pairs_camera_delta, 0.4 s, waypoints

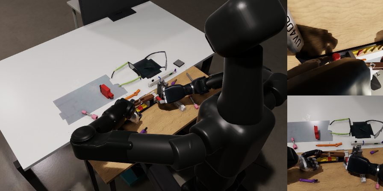R 86 25 1356, -53 40 75, -71 27 -65, 23, tips -31 86 170, -32 133 176, -33 99 117, -52 101 114, -69 103 109. L -47 38 1288, 30 -51 81, -22 79 58, 22, tips -7 89 173, -7 134 184, 6 98 122, 25 101 123, 44 103 122. Camera 1054, 0 -68 -74

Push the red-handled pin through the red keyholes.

R: position x=+8 y=-10 z=-18 rotation rx=-0.4 ry=-0.2 rz=+0.0 grip=+6 thumb thumb_x=+0 thumb_y=+0 thumb_z=+0 index index_x=+0 index_y=+0 index_z=+0 | L: position x=+0 y=+0 z=+0 grip=+7 thumb thumb_x=+0 thumb_y=+0 thumb_z=+0 index index_x=+0 index_y=+0 index_z=+0
